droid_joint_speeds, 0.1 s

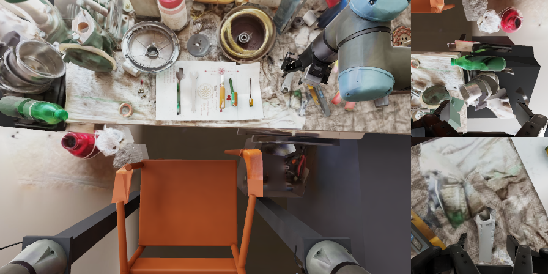R joints 88 -60 96 -127 -91 21, 631 -364 41, 0 0 -100, 37 93 0, 57. L joints 73 -126 113 -103 -82 -14, 371 538 410, 46 1 -89, 1 100 2, 87. Camera 374 -61 625, 8 0 -100, 0 -100 0

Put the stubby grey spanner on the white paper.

[0.00, 0.09, 0.05, -0.14, 0.00, 0.00, 0.35, 0.00, 0.00, 0.00, 0.00, 0.00, 0.00, 0.00]
